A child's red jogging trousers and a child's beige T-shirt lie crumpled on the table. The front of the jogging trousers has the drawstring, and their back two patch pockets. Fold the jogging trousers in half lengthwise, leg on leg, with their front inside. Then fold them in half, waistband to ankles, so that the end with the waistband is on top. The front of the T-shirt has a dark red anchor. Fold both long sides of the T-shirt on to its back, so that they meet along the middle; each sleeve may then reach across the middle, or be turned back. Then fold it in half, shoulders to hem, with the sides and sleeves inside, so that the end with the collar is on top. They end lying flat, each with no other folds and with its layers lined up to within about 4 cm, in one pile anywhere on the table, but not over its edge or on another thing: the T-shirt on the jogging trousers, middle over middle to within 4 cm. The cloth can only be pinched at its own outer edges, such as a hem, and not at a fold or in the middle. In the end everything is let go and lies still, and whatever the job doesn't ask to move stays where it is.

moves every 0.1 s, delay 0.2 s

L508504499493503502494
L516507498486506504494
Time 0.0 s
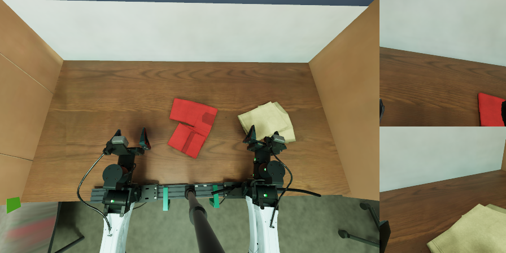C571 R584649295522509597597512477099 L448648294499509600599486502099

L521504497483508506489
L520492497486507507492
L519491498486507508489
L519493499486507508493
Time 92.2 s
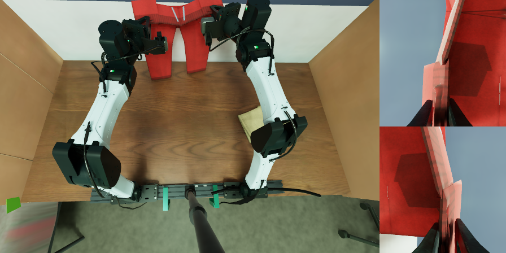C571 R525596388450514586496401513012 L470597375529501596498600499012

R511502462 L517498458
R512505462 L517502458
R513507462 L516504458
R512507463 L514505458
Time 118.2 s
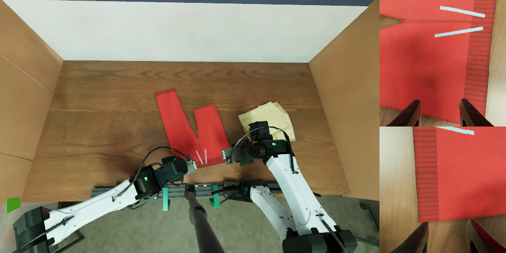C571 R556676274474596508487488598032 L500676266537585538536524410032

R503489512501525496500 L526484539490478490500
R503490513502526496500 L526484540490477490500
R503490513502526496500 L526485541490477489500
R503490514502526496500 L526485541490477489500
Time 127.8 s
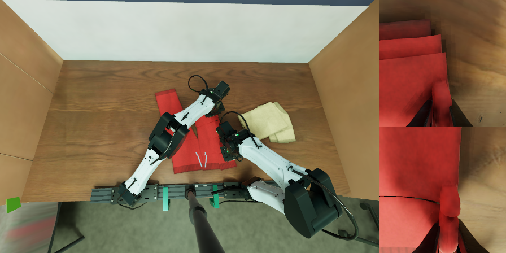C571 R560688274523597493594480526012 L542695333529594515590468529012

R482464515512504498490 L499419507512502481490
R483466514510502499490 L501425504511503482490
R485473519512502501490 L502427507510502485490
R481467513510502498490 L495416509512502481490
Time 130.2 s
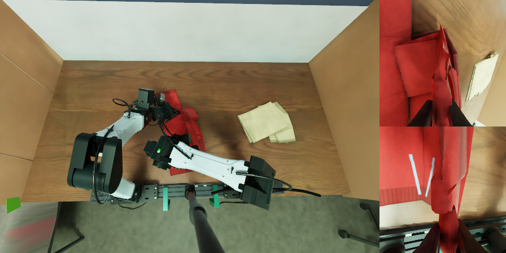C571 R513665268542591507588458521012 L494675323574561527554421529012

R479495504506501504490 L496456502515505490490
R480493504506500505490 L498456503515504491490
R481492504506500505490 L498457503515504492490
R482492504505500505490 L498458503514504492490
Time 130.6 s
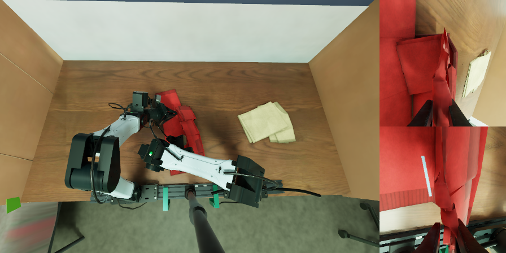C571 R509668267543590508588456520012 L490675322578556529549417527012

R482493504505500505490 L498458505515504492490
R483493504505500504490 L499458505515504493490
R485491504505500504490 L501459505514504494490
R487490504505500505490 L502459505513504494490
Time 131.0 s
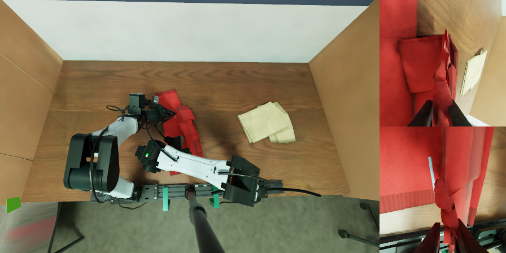C571 R506669267543590509587456520012 L488675322580553529546415526012

R489489505505500505490 L502459506513504495490
R489489505505500505490 L503459506513503495490
R489489505505500505490 L503459507513503496490
R489489505505499505490 L503460506513503496490
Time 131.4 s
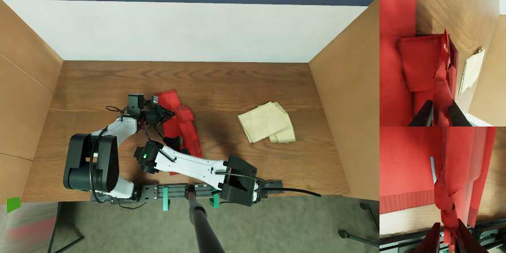C571 R506670266544589509587455519012 L488675321581551529545415526012

R492491505504499504490 L502462506512503496490
R495493504503499503490 L502469506511502497490
R498495504502500502490 L501478506508501498490
R499496503 L501487505504500499490
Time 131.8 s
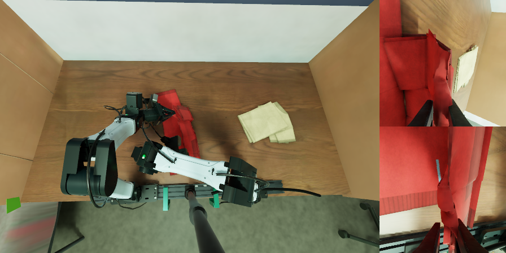C571 R503668267541591511589458519012 L489669322583547531543412520012

R500497502 L500493504
R500497501 L500496503
R500497501 L499498502
R500497500
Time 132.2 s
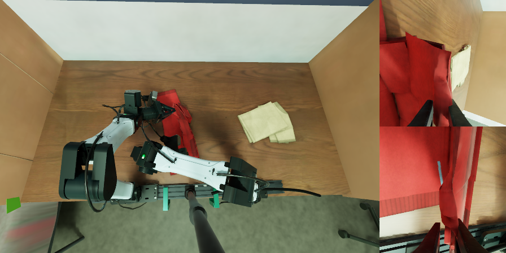C571 R503668267541591512589458518012 L489665323584544532542410515012

R500498500
R500498500
R500498500
R500498500
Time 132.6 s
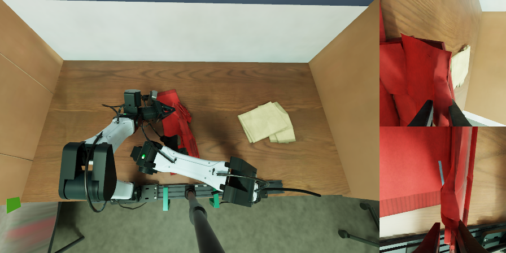C571 R503668267540591512589458518012 L489665323584544532542410515012

R500498500
hold
hold
hold
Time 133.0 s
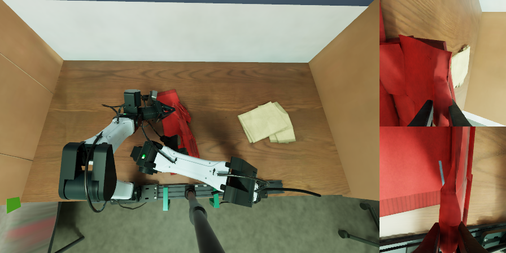C571 R503667267540591513589458518012 L489665323584544532541410515012

hold
hold
R491505497497500501490 L487505497502502496490
R481511494494501503490 L473510493503503491490
R481514493493501502490 L474513489502505491490
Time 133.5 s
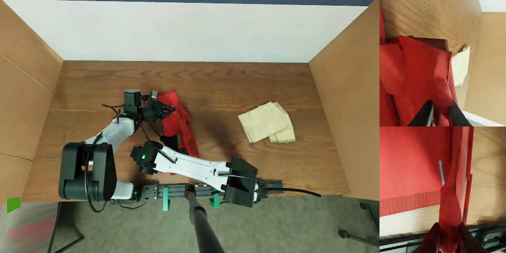C571 R502667268539591513589459518012 L488665323584544533541410515012

R481527491493501500490 L481530482499507490490
R481535490494501499490 L488539479498507489490
R480536489495500499490 L488542480498506489490
R483534489496500499490 L493538480495505493490
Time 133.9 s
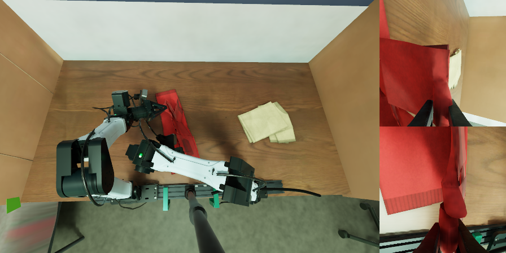C571 R497668267534594510592465518012 L479665325587534536534406508012

R486531490496500499490 L499531482495505496490
R490529492496501498490 L502526484496504498490
R492528493496501498490 L502525486496504499490
R493526493497501498490 L501525486495503499490
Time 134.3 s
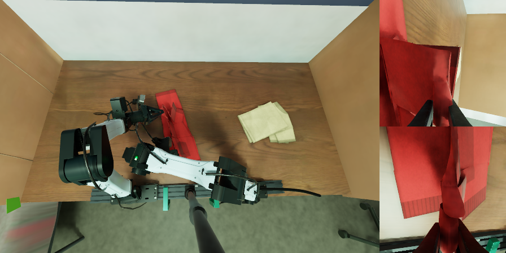C571 R491674266531595509593468519012 L475672323589530534529405507012

R494525493497500498490 L501523487496503499490
R495525493497500497490 L501521489496502499490
R496526493497500497490 L502521489496502499490
R497526493497500496490 L502521489495502499490
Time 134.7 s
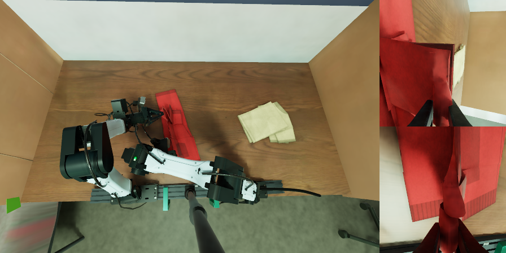C571 R489677266529595508594470518012 L474676322589531533531405507012

R499523493497500496490 L502519489495502499490
R500521494497500496490 L502517490496502499490
R500519494497500496490 L502515491496501499490
R501519494498500496490 L502515491495501498490
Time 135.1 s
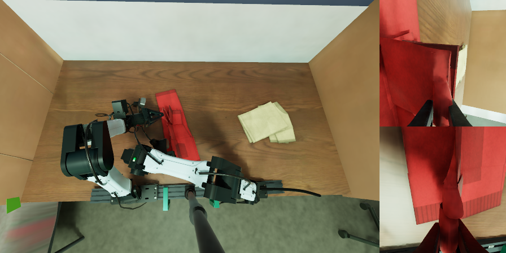C571 R488679265529595508594470519012 L474677322589532533531405507012

R500519494498500496490 L502515491495501498490
R501519494498500496490 L502515490495501498490
R502515495498500497490 L502512491496501499490
R502509497 L502507492497501499490
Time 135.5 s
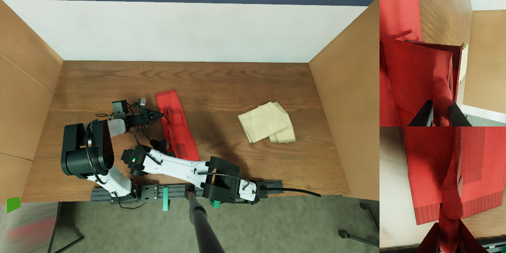C571 R488680265530595508593469519012 L474679322589532532531405508012

R504504498 L502505494
R504504498 L502503495
R503503499 L502502496
R502502500 L501500498
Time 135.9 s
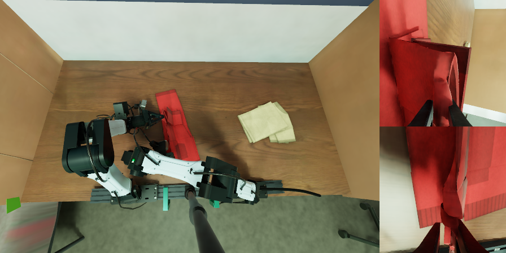C571 R487683264531595507593469519012 L474681320589532531531405509012

hold
hold
hold
hold
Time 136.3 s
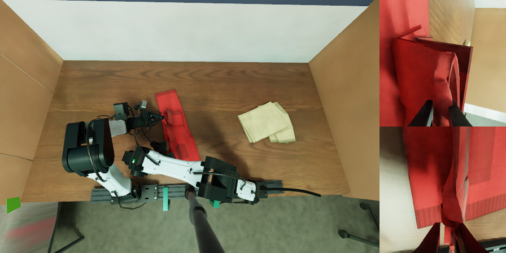C571 R488683264531595506593468519012 L475681319590532531530405510012

hold
hold
R500500500500500499521 L500500501501500500522
R500500500500500499521 L500500501501500500522
R500500500500500500516 L500500501501500500516
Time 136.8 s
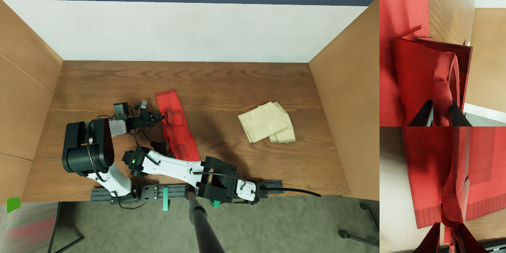C571 R488683264531595506593468519014 L475681319590532531530405510014

R499498500
R499497500
R499497500
R499497500
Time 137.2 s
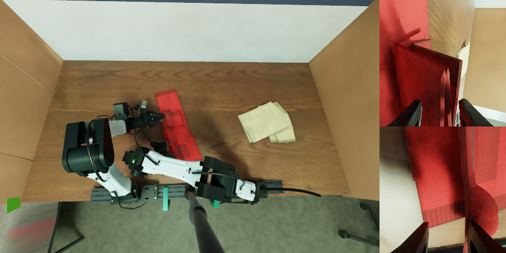C571 R488684264532594506593467519031 L475681320590532531530405510032

R499498500
R499498500
R499498500
R499498500
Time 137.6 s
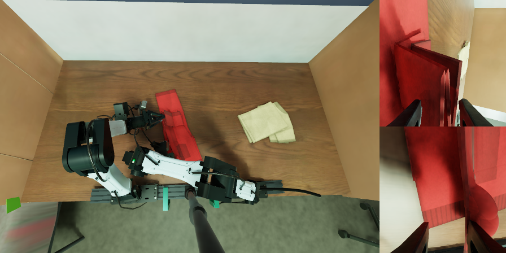C571 R488684264532594506592467519031 L475681320590532531530405509032

R499498500
R499498500
R499498501
R499498501
R499498501
R499498501
R499498501
R499498501
R498493501499500503500 L491498499503505504500
R497488502499500506500 L481497499507511509500
R497485502498500509500 L476490510520515514500
R496482502498500510500 L477485521534519518500
R500487502498499508500 L485489519534521519500
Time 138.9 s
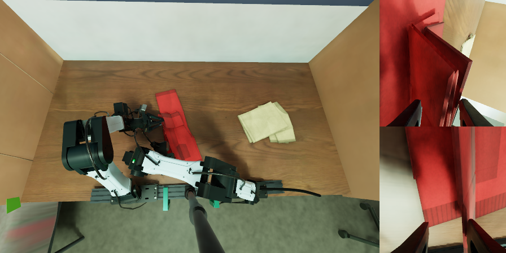C571 R488683263531595505593469519031 L472682315591535522531408523032

R503495502498499506500 L490495516531521520500
R505500502498499504500 L494498514527521520500
R506500501498499504500 L498499512524521520500
R505499502498499504500 L500498512522521520500
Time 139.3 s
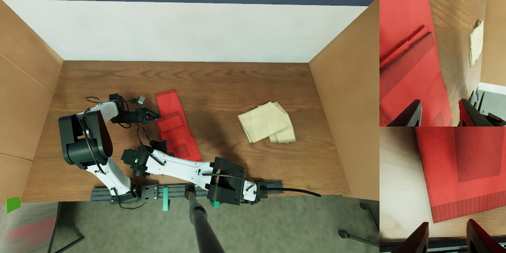C571 R486679263522597505595477520031 L468678319589543515544411494032

R505498502498499504500 L502498511520521519500
R504499502498499504500 L502498511519520519500
R505499502499500505500 L501498512518520519500
R505499502499500505500 L502498511517520519500
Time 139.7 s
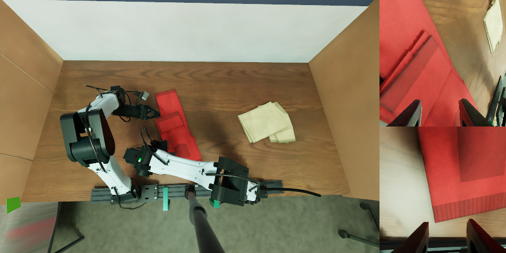C571 R486679263518598503596482520031 L469677322583555507554422470032

R505498502498499504500 L501498511516520519500
R504499502498499504500 L501499510516520519500
R504500502498499504500 L501500510516520519500
R505500501498499504500 L502501510515520519500
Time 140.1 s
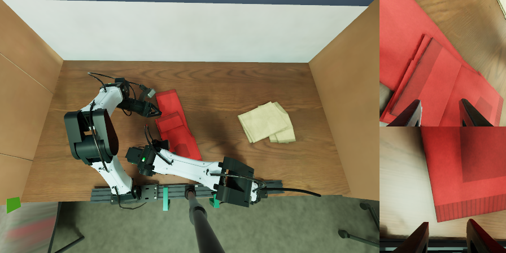C571 R486679263514599502597486520031 L470676324574567501558436449032

R505500501499499505500 L503501510515519519500
R505502501499499505500 L504502510515519519500
R505502501499499504500 L504503510515519518500
R505503501498499504500 L505502511515519518500
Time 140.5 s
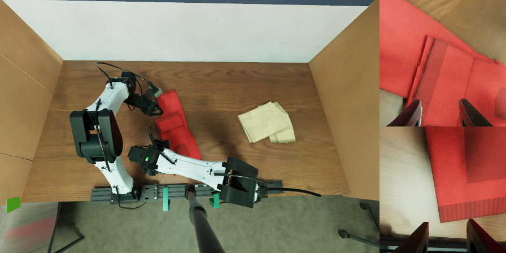C571 R486680263509600502598491520031 L473677326563578497556453431032

R505503501498499504500 L505503513516519518500
R505503501498499504500 L505503514516519519500
R505503501498499504500 L505503513516519519500
R505503501499499504500 L504502514516518518495
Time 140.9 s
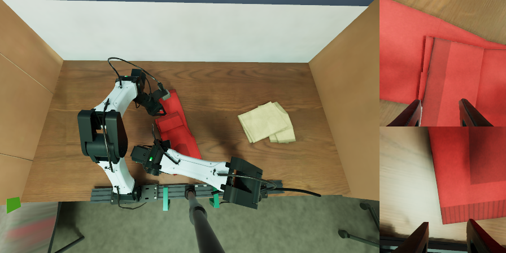C571 R485681263505600501598495520031 L476680327550587496547469417032

R505503501499499503500 L503500513514516516495
R505502501499499503500 L501499512512514515500
R505502501499499503500 L501498512512513514500
R505502501499499503500 L502497513512513513500
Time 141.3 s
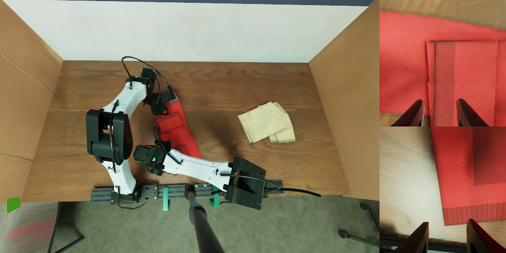C571 R485682263501600500598499520031 L479683328537593499535485408028

R505502501499499503500 L503497512512513513500
R505501502 L501496510510510510500
R505500502 L499495508507507508500
R504500502 L497494506505504505500
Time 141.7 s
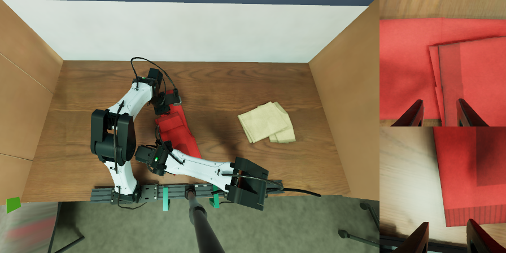C571 R485682262499600499598501520031 L480684330528596504525497403028

R504500502 L497494506504503504500
R503500501 L499493505504502503500
R502500501 L499493505504502503500
L500493505503502502500
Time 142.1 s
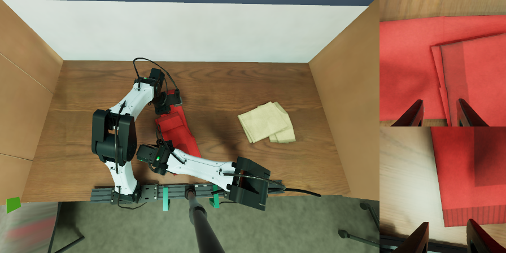C571 R486682263498600499598502520031 L480684330525597505522499402028

L501493505503501501500
L501493505
L501494503
L501495502
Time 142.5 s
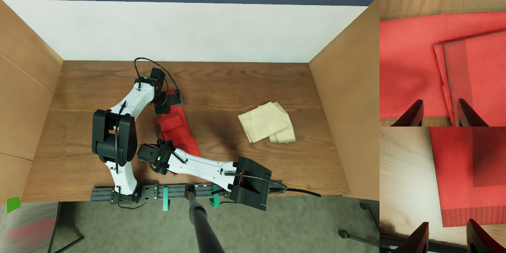C571 R487682263498600499598503521031 L480684331523597506521501402028

L501495502
L501496501
L500496501
L500496500
L500497500
L500497500
hold
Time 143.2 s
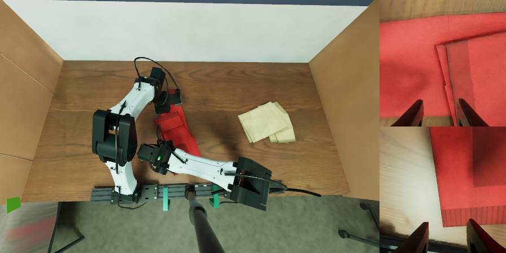C571 R487682263497600499598503521031 L480684332522597507521502402028

hold
hold
hold
R500511499500498500500 L497508495499496500500
